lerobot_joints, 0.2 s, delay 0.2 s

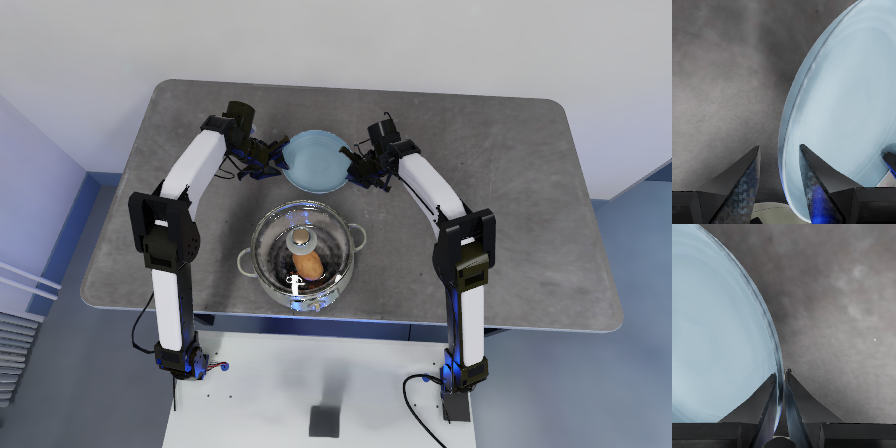R joints 22 128 109 -43 -23 52, 478 -39 95, 23 50 -83, -36 -75 -55, 4. L joints -10 126 112 -55 28 -36, 483 137 112, 18 -51 -84, 32 -78 54, 24. Camera -30 -11 902, 42 0 -91, 4 -100 2
{"right_j1.pos": 22.3, "right_j2.pos": 127.5, "right_j3.pos": 109.2, "right_j4.pos": -42.9, "right_j5.pos": -22.5, "right_j6.pos": 52.2, "right_grip.pos": 4, "left_j1.pos": -9.7, "left_j2.pos": 126.2, "left_j3.pos": 112.1, "left_j4.pos": -55.4, "left_j5.pos": 27.8, "left_j6.pos": -36.0, "left_grip.pos": 28}

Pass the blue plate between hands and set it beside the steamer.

{"right_j1.pos": 22.3, "right_j2.pos": 127.5, "right_j3.pos": 109.2, "right_j4.pos": -42.9, "right_j5.pos": -22.5, "right_j6.pos": 52.2, "right_grip.pos": 0, "left_j1.pos": -10.4, "left_j2.pos": 127.0, "left_j3.pos": 111.5, "left_j4.pos": -53.4, "left_j5.pos": 27.5, "left_j6.pos": -37.0, "left_grip.pos": 23}
